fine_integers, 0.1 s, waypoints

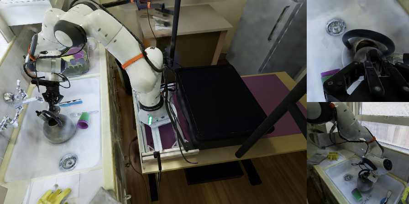R 587 -176 211, 23 59 -77, 93 -37 0, 17. Camera 81 607 1058, -11 -64 -76, -99 17 0
58666,-17559,21072,-21870,-14899,-7822,1673

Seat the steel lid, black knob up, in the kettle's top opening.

58698,-16526,19041,-21944,-14955,-7590,38
